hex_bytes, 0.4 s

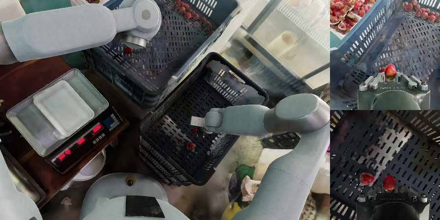R 359 1038 240, 3 100 9, 14 -9 99, 30. L 12 634 478, 1 87 50, 99 6 -12, 27. Camera 989, 18 93 31, 98 -19 0

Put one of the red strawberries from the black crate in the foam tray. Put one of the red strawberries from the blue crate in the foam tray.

9BB7BB6E87D79298D3B8C77A6946A08A18878BDBFA
